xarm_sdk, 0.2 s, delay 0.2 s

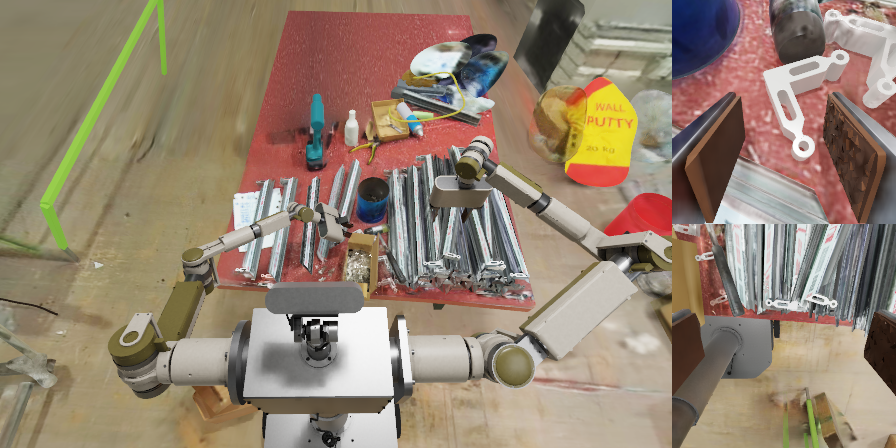R 433 -375 373, 1 0 -100, -2 -100 0, 84. L 596 -95 38, 13 -69 -71, -98 -18 -1, 41. Camera -173 -36 1279, 54 0 -84, -1 -100 -1
right.set_servo_cartesian([432.8, -374.9, 372.7, 179.9, -0.7, -0.9])
right.set_gripper_position(850)
left.set_servo_cartesian([596.0, -94.6, 37.9, -179.5, -44.9, -79.9])
left.set_gripper_position(418)

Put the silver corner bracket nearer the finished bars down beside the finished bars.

right.set_servo_cartesian([432.9, -374.9, 372.7, 179.9, -0.7, -0.9])
left.set_servo_cartesian([595.1, -98.4, 29.7, -179.7, -44.9, -79.3])
left.set_gripper_position(289)
